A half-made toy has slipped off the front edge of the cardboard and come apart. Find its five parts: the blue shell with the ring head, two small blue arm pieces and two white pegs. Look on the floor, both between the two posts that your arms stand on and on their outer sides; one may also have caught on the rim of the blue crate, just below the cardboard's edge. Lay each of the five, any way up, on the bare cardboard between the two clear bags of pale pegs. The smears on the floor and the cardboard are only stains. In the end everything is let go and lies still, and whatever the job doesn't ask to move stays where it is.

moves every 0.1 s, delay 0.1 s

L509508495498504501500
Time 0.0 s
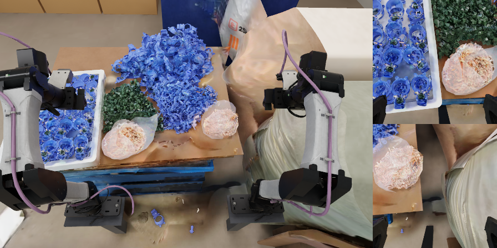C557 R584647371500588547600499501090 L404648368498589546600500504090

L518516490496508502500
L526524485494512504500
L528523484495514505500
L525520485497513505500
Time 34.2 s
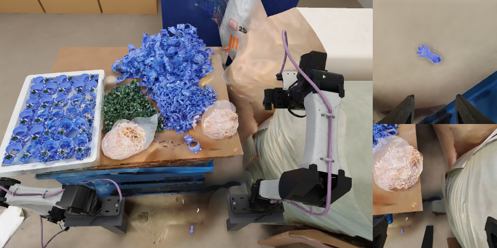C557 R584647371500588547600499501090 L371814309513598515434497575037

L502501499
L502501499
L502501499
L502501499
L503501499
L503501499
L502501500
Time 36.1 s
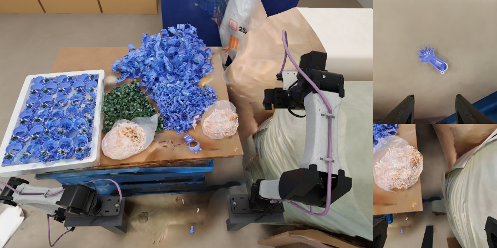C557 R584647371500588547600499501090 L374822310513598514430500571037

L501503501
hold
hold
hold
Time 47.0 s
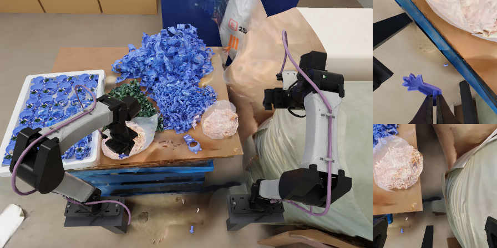C557 R584647371501588547600499501090 L448692343502599484560511579003

L538494512502501497500
L537495513502500496500
L539497514502500496500
L545499516502502495500
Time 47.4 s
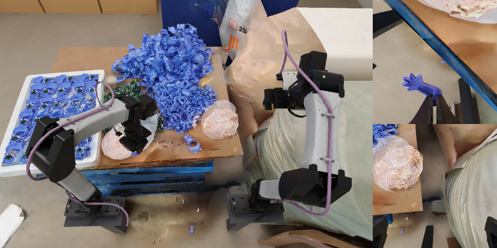C557 R584647371501588547600499501090 L459693346502599484564511576003

L537499513502501496500
L536500514502501495500
L538502516501501495500
L544506518501502494500
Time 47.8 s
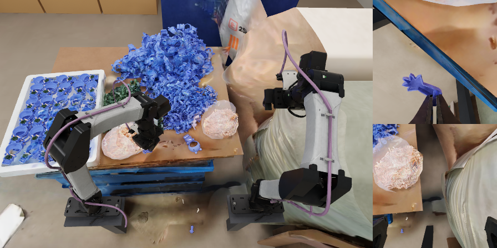C557 R584647371501588547600499501090 L470696349502599484568510573003

L537504514501501495500
L534506515501501495500
L535507517502501494500
L540512521502502494500
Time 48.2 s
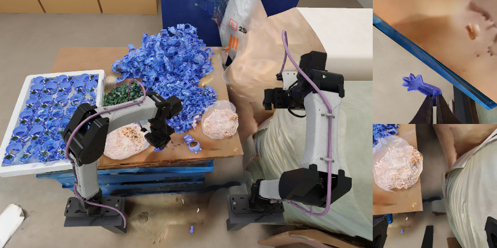C557 R584647371501588547600499501090 L480701354503599484571509570003

L533510516501502494500
L531513517501502494500
L529513517501502494500
L530515518502502494500
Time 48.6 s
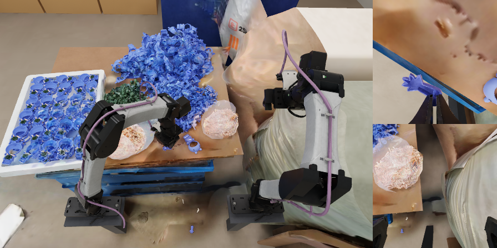C557 R584647371501588547600499501090 L489707358505599484573507568003

L528514516502503494500
L521506510502502495500
L517504509502502495500
L515504507501501495500
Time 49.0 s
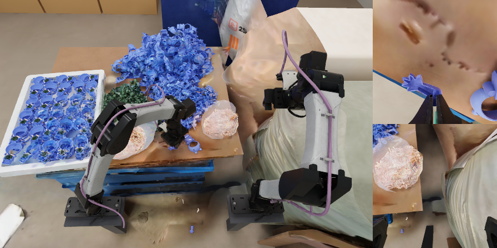C557 R584647371501588547600499501090 L494714362506599485574506567003

L514506507501501495500
L513506506501501496500
L513504506501501496500
L512503505501501496500
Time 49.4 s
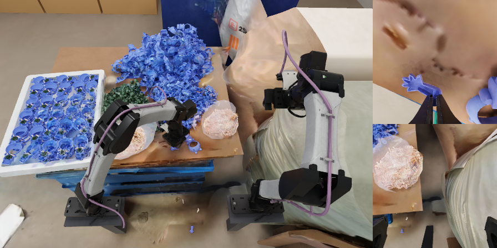C557 R584647371501588547600499501090 L495717363507599485575505566003

L512503505501501496500
L512503505501501496500
L511502504500501496500
L510500503500501497500
